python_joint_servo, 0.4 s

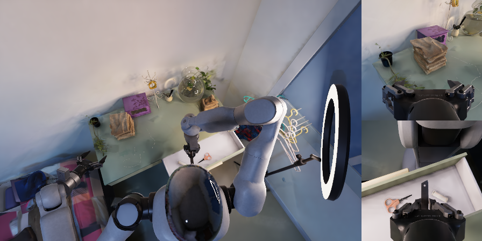R joints 66 79 -108 116 32 24 -48, 255 -55 131, -27 0 -96, 0 100 0, 18. L joints 141 -54 -112 -121 -53 34 51, 302 469 232, 77 -30 -56, -36 -93 1, 102. Camera -16 23 1170, 45 -3 -89, -9 -100 -1
right.servo_j([1.151, 1.381, -1.877, 2.027, 0.550, 0.427, -0.839])
right.gripper.move(0.018)
left.servo_j([2.468, -0.934, -1.958, -2.107, -0.927, 0.590, 0.892])
left.gripper.move(0.102)

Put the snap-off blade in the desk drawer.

right.servo_j([1.037, 1.420, -1.921, 2.003, 0.452, 0.364, -0.756])
right.gripper.move(0.000)
